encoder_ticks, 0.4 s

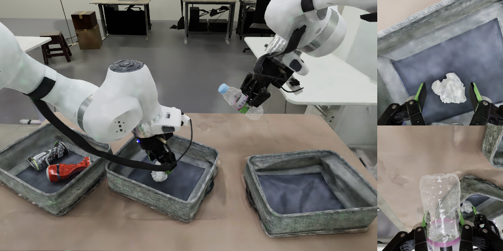R joints 27 1 -15 -116 31 117 85, 533 -189 186, -5 47 -88, -100 -10 0, 44. L joints -25 -1 -15 -139 0 150 7, 404 59 47, 15 -14 -98, -70 -71 -1, 72. Camera -84 -24 553, 81 0 -59, 1 -100 1
2354,2056,1877,731,2406,3375,3013,44,1764,2033,1875,468,2048,3753,2123,72

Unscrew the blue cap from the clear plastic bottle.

2354,2056,1877,731,2406,3374,3013,4,1736,1971,1930,548,1765,3692,2522,70
